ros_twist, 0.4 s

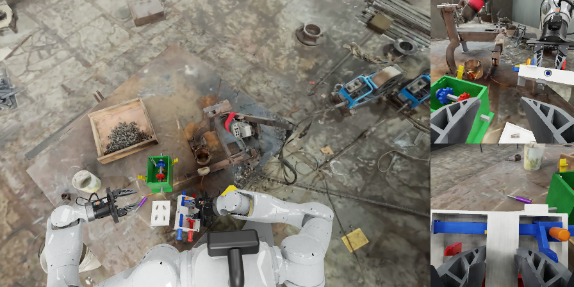R 206 154 140, 1 83 -56, 99 -8 -10, 32. L 261 374 221, 33 -86 -38, -93 -36 0, 44. Camera 51 39 1213, 41 -2 -91, -5 -100 -1

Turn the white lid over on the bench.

right_twist: {linear: {x: -0.036, y: 0.042, z: -0.074}, angular: {x: -1.11, y: 0.10, z: -0.25}}
right_gripper: {position: 0.000}
left_twist: {linear: {x: 0.002, y: 0.000, z: 0.002}, angular: {x: 0.00, y: 0.00, z: 0.00}}
left_gripper: {position: 0.045}
